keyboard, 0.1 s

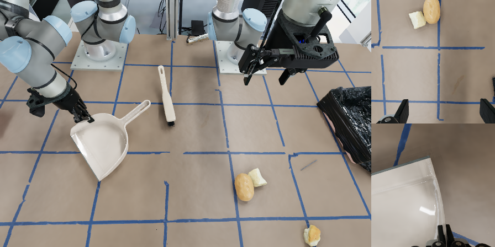R -324 626 362, 22 98 -2, -41 11 91, 5. L 215 348 322, 2 100 0, -100 2 -3, 88. Camera 705, 5 87 49, 100 -6 0

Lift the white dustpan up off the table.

R> d18 r17 w1 q1 x5 L> a8 f3 w3 e2 x28
